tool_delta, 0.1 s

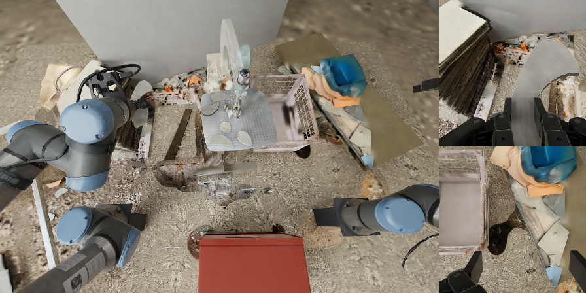R 680 456 392, 1 89 45, 100 -3 3, 87. L -295 509 364, -18 73 66, 96 -1 27, 25. Camera 1143, 1 92 38, 100 -1 0

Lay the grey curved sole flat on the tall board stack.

L504459517503504498475
